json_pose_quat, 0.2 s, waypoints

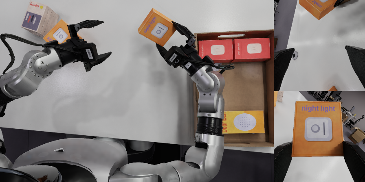R 341 -193 120, 77 61 -19, 61 -61 51, 63. L 322 -37 160, 46 -67 -58, -83 -9 -56, 76. Camera 147 -198 740, 7 13 -99, 1 -99 -13
{"right": {"position": [0.341, -0.193, 0.120], "rotation": [0.039, -0.635, -0.440, -0.634], "gripper": 0.063}, "left": {"position": [0.322, -0.037, 0.160], "rotation": [0.049, 0.582, -0.672, 0.455], "gripper": 0.076}}

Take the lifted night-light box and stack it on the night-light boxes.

{"right": {"position": [0.342, -0.167, 0.121], "rotation": [0.096, -0.525, -0.600, -0.596], "gripper": 0.050}, "left": {"position": [0.323, -0.062, 0.158], "rotation": [0.016, 0.535, -0.719, 0.444], "gripper": 0.078}}
